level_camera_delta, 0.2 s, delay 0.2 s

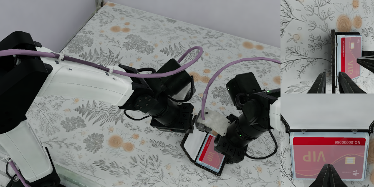R 201 667 343, -22 97 12, 46 0 89, 0. L 121 635 387, 58 81 6, 76 -51 -40, 16. Camera 703, 0 78 62, 100 0 0

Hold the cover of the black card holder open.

R500500500500500500500 L501500500500500500487
